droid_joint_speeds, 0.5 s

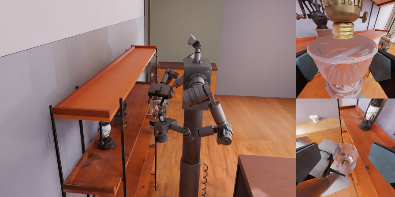R joints 146 -104 20 114 34 -84 -149, 273 72 205, 23 75 -62, 96 -29 0, 82. L joints 114 99 101 91 -104 -30 -56, 275 73 60, 78 -61 -10, -62 -79 0, 66. Camera 81 1767 860, 13 -93 -34, -99 -14 0

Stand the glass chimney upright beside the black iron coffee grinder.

[0.00, 0.00, 0.00, -0.01, 0.01, 0.00, 0.00, 0.47, 0.00, 0.00, 0.00, 0.00, 0.00, 0.00, 0.00, 0.37]
